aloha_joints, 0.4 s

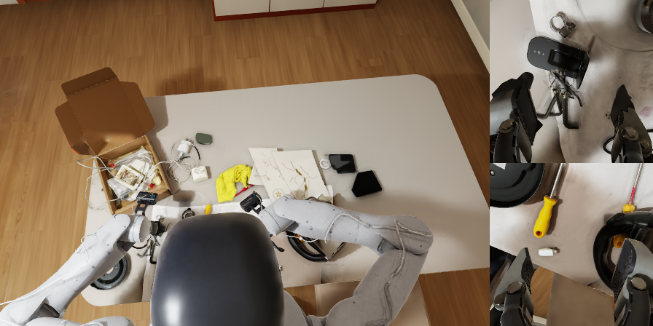R joints -12 -42 -1 -120 -17 40 79, 311 -133 145, 7 5 -100, 58 -82 0, 79. L joints 60 -30 -43 -113 27 31 -65, 356 283 84, 23 -4 -97, -16 -99 0, 69. Camera 74 -46 1225, 41 -1 -91, -6 -100 -2
[1.056, -0.515, -0.751, -1.968, 0.479, 0.548, -1.128, 0.57, -0.206, -0.742, -0.014, -2.099, -0.294, 0.694, 1.372, 0.66]

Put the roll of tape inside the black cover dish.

[0.840, -0.849, -0.600, -1.799, 0.659, 0.668, -1.281, 0.58, -0.206, -0.742, -0.014, -2.099, -0.294, 0.694, 1.372, 0.66]
